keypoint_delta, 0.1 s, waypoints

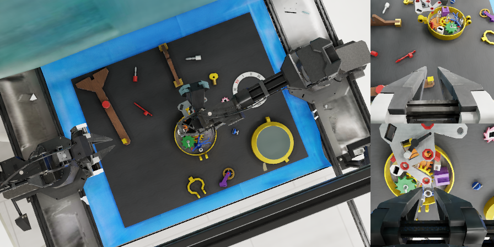R 46 1251 91, -3 100 -2, 96 3 28, 12. L -231 1158 30, 76 58 29, 36 -1 -93, 15. Camera 1361, 0 100 8, 100 0 0

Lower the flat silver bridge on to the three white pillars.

R497508430513501503488500497 L501500500500501496497501504
